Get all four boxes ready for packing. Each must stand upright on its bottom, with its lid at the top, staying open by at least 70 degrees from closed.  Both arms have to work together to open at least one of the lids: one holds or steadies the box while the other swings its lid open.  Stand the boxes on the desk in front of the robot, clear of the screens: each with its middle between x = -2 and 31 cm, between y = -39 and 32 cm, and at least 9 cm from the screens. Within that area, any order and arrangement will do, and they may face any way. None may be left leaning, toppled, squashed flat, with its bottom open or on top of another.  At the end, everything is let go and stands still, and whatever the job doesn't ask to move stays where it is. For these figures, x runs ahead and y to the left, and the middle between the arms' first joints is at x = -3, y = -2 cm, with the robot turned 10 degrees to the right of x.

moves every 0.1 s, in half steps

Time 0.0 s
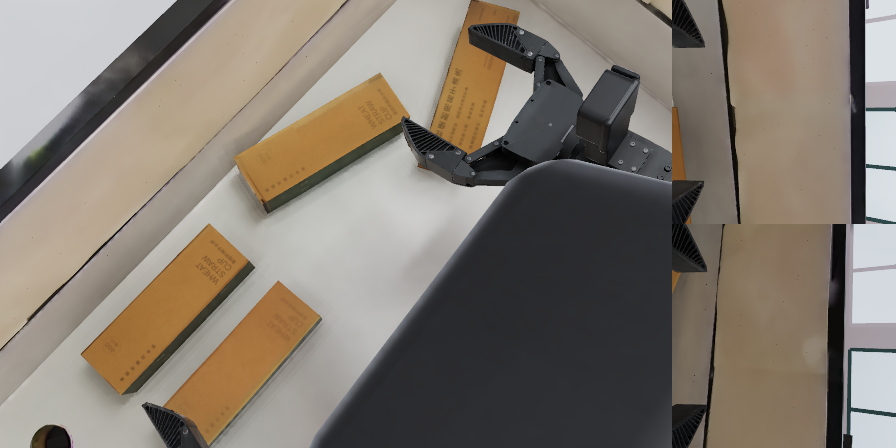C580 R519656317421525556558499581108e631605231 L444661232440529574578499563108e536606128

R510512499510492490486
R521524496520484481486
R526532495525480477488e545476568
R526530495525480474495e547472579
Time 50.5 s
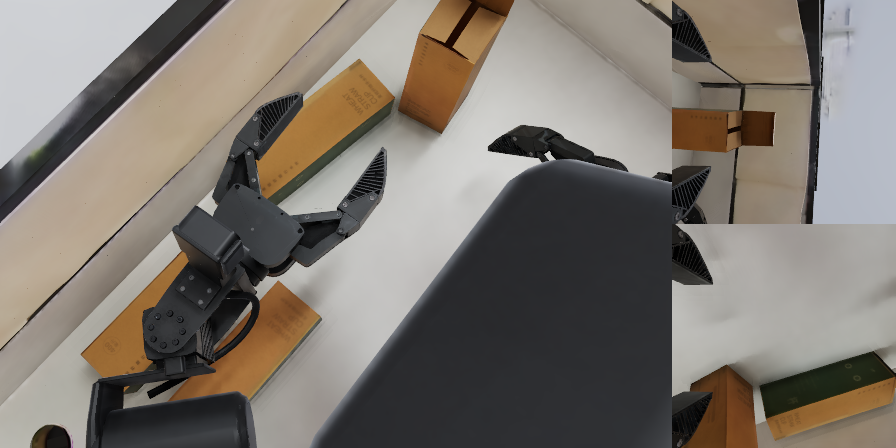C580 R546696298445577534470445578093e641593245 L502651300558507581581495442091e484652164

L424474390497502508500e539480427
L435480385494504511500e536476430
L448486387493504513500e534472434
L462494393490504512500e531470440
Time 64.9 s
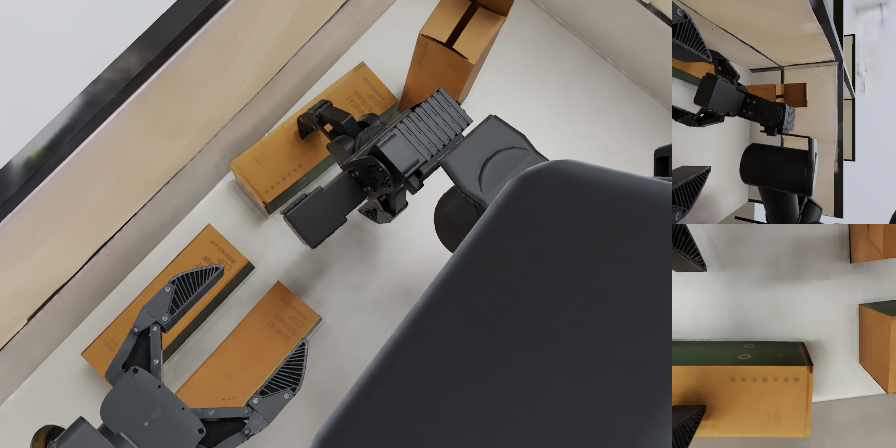C580 R498708303470595513438470573108e598649277 L488646260563526574576500435091e495642142

R517506481
R516506482
R512506486
R507506490
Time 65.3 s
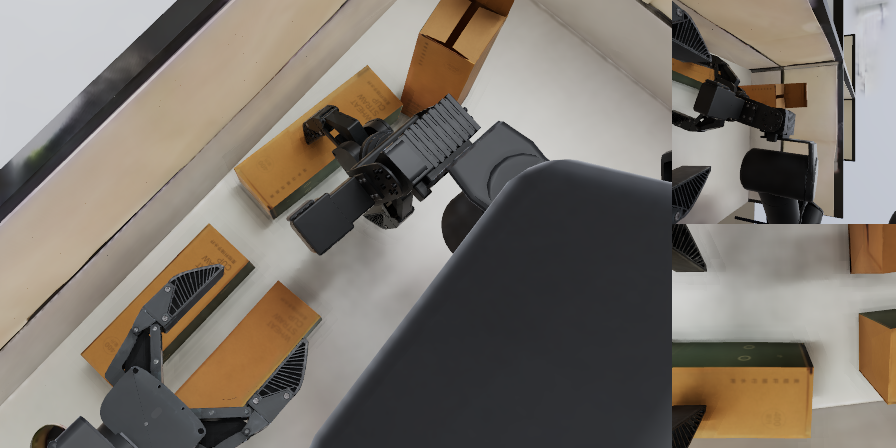C580 R499708302470595513438471573108e600648276 L488646260563526574576500435091e495642142

R506506492
R506506492
R506506492
R506506492
R506506492
R506506492
R506506492
R506506492
R506506492
R506506492
R506506492
R506490492497500497485
R506474492497500497485
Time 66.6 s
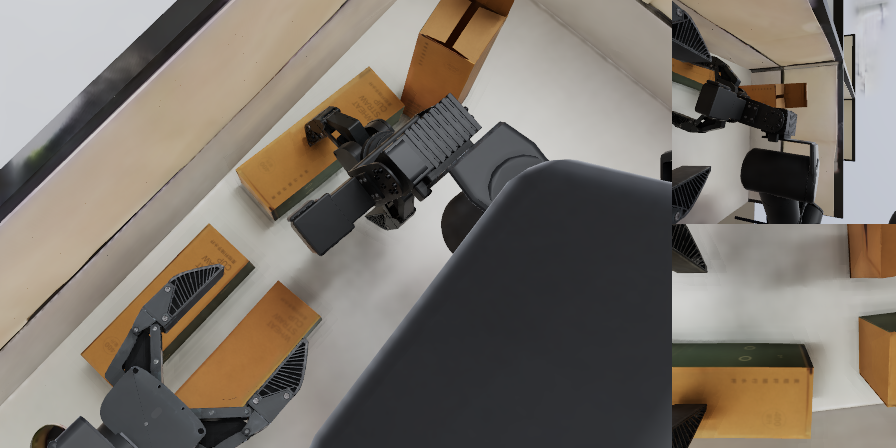C580 R500707301472595512438472573104e600649276 L488646260563526574576500435091e495642142

R494466503501502501487
R484466515504502504493
R480464522506502506500
R477460525504502507500
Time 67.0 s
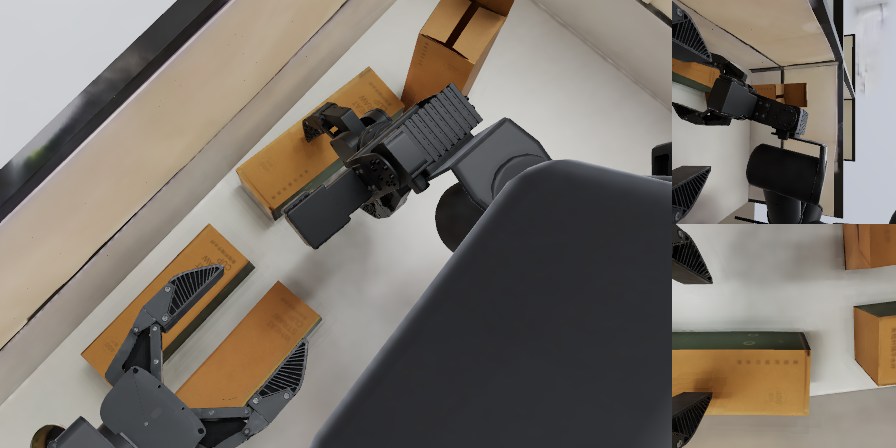C580 R499701303471595514438471573094e598649278 L488646260563526574576500435091e495642142

R477460525504502507500
R478460526506502506500
R481490518501500501500
R481520509494500497500
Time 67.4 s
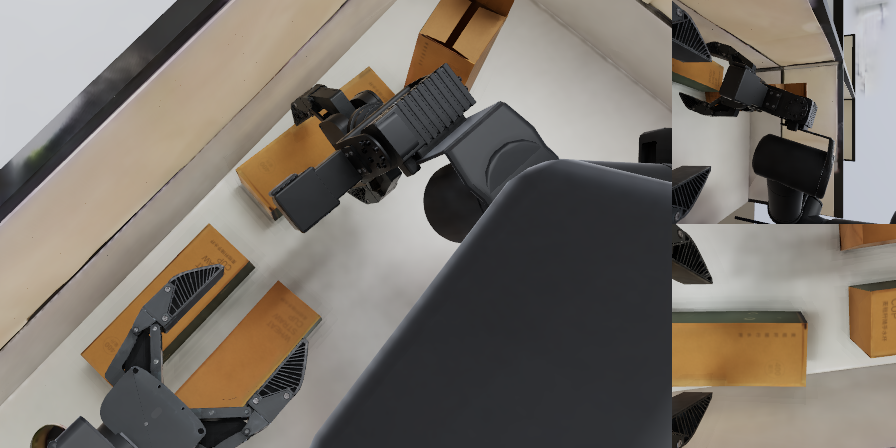C580 R496697306469594515439469573094e595650280 L488646260563526574576500435091e495642142

R486532508492500494500
R487526510493500496500
R488520508497500497500
R491512505
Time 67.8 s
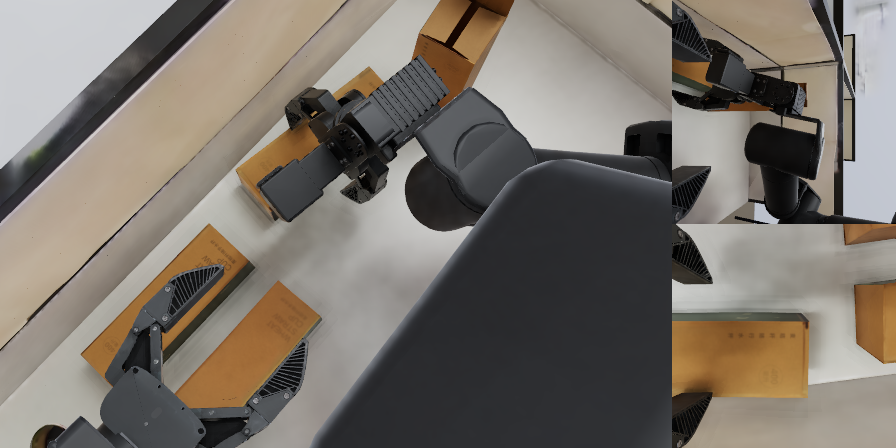C580 R494705307474596509437476574094e591651282 L488646260563526574576500435091e495642142

R494506500492500494500
R500506494486498488500e474500530
R497502500486500488500e469500537
R499504501486500488500
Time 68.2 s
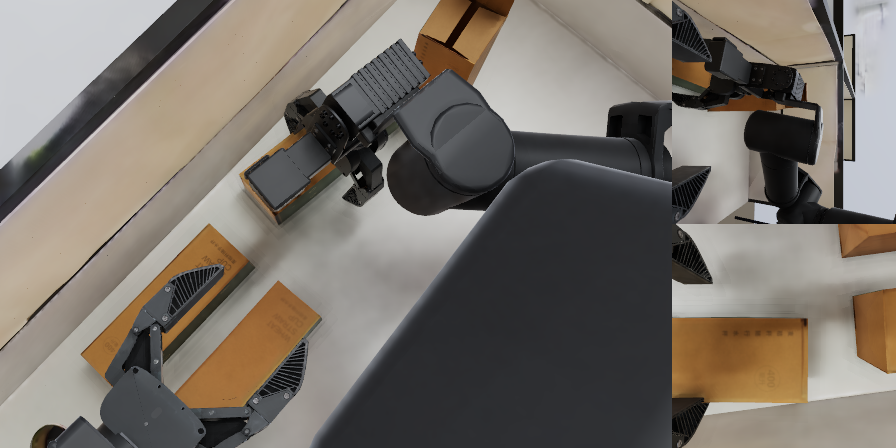C580 R495707305483599499435490576094e587651286 L488646260563526574576500435091e495642142

R497504500486500488500
R499504499486500488500
R493500501492500494500e481496526
R493496507e492496521
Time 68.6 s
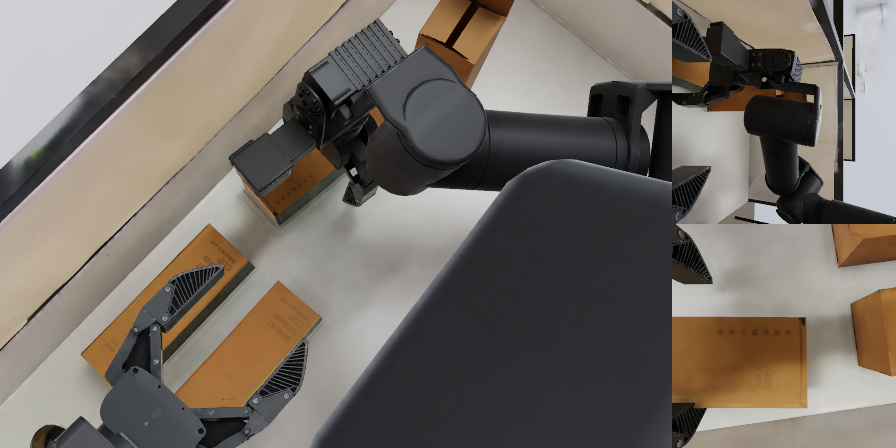C580 R495709304490599490435501576094e582651290 L488646260563526574576500435091e495642142

R496494507
R497496503
R496496504
R496496504
R497496503
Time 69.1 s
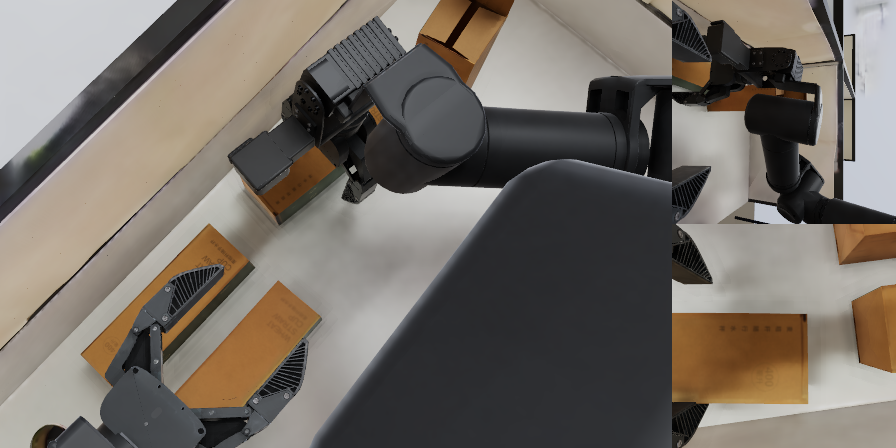C580 R495708304490599490435501576094e582651291 L488646260563526574576500435091e495642142

hold
hold
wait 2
R500500500500500500464
R500500500500500500464
